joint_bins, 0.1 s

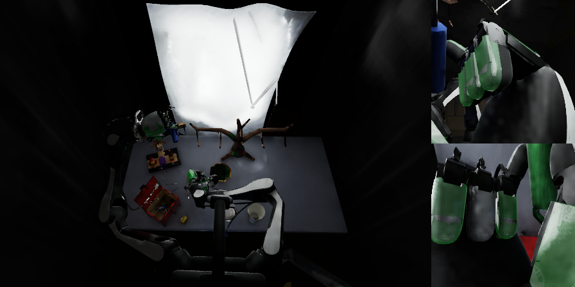R joints -19 -112 63 -78 -65 -30, 395 80 85, 6 -28 -96, -73 -67 15, 22, tips 39 97 67, 42 47 73, 23 75 5, 37 73 -8, 46 76 -27. L joints -33 -50 96 104 -72 -19, 507 227 402, 19 -62 -76, 19 -73 65, 19, tips 22 -94 80, 22 -48 82, 17 -74 18, 35 -74 8, 51 -73 -3. Camera -157 2 1291, 56 2 -83, 4 -100 0

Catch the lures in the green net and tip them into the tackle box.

123 118 140 123 119 125 0 128 128 128 128 128 128 128 128 128 128 128 128 128 128 128 128 128 128 128 128 128 0 128 128 128 128 128 128 128 128 128 128 128 128 128 128 128
